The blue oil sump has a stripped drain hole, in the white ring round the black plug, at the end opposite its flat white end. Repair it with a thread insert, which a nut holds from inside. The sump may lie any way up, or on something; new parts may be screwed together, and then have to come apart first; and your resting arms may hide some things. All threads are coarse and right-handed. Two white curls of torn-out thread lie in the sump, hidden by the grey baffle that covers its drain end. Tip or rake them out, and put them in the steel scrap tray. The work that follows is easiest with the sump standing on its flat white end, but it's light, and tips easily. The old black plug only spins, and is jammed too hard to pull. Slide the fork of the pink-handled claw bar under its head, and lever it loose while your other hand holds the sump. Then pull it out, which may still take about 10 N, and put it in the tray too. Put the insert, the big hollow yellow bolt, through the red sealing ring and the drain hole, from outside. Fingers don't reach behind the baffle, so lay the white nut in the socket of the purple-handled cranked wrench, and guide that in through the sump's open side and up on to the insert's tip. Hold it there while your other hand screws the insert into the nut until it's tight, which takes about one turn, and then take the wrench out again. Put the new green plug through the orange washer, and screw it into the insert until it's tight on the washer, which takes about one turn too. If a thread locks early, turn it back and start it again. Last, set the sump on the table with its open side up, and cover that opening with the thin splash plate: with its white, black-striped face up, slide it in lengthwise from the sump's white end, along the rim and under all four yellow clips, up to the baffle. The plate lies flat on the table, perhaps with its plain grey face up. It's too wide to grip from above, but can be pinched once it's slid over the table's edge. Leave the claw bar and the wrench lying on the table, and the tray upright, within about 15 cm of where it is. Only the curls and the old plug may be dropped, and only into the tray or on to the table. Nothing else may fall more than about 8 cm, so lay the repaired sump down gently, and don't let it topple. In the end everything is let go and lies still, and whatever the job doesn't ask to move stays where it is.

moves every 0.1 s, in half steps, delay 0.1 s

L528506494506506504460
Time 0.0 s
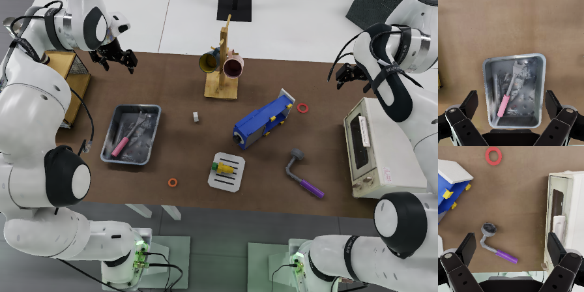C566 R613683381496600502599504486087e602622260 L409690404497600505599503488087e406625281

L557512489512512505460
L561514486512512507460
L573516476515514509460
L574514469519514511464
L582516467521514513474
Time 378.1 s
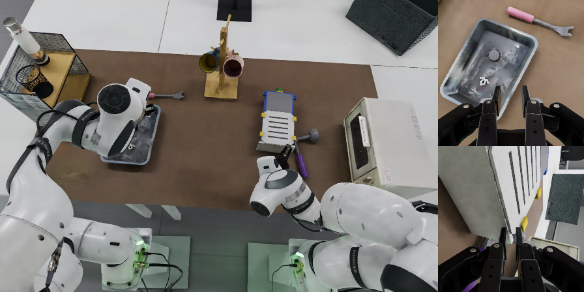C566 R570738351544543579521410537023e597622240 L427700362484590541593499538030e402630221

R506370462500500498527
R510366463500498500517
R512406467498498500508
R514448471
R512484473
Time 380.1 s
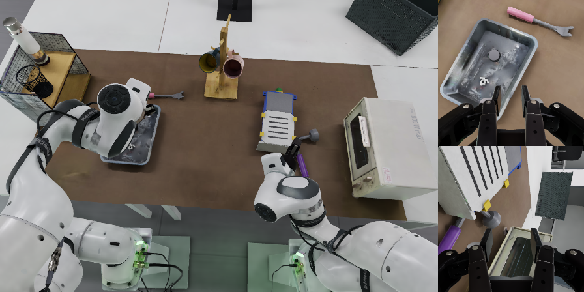C566 R571717346544542579520409537050e611627219 L427700362484590541593499538030e402630221

hold
hold
hold
hold
hold
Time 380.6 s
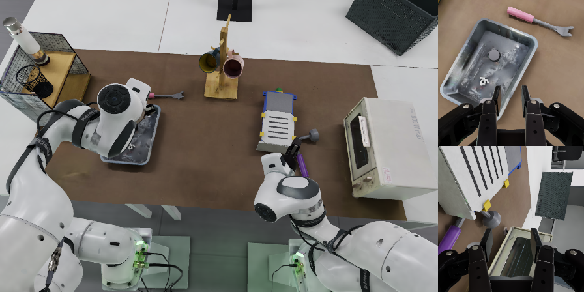C566 R571717346544542579520409537050e611627219 L427700362484590541593499538030e402630221

hold
hold
hold
hold
hold
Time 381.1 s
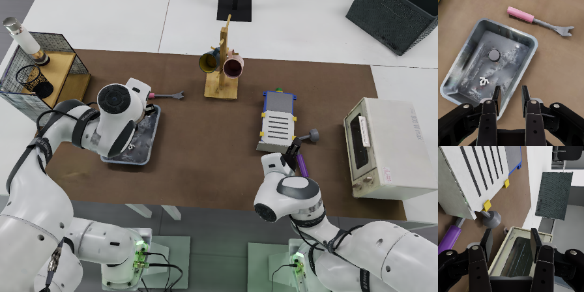C566 R571717346544543579520409537050e611627219 L427700362484590541593499538030e402630221

done
